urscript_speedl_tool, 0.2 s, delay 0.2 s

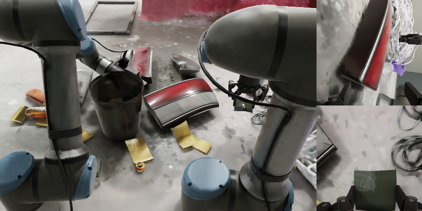R 326 680 816, 0 100 0, 97 0 -22, 66. L -67 697 921, 84 36 -41, 33 -93 -15, 88. Camera 796, 0 64 77, 100 0 0

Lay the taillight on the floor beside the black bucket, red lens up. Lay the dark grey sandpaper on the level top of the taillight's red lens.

speedl(in_tool([0.006, -0.009, -0.001, 0.00, 0.00, -0.03]), a=5) # right
rq_move(91) # right
speedl(in_tool([0.001, 0.000, 0.002, 0.00, 0.00, 0.00]), a=5) # left
rq_move(0) # left
